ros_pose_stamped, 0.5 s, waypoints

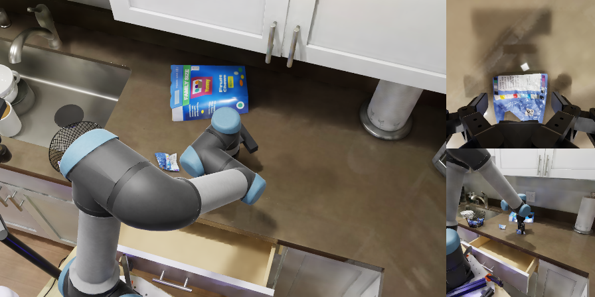R 525 70 20, 0 0 -100, -47 -88 0, 85. Camera -84 -296 1371, 43 27 -86, 53 -85 0
pose: {position: {x: 0.5252, y: 0.0703, z: 0.0199}, orientation: {x: 0.970, y: -0.242, z: 0.001, w: 0.000}}
gripper: {position: 0.0849}

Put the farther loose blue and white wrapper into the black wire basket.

pose: {position: {x: 0.5227, y: 0.0691, z: 0.0158}, orientation: {x: 0.970, y: -0.241, z: -0.001, w: -0.001}}
gripper: {position: 0.0590}
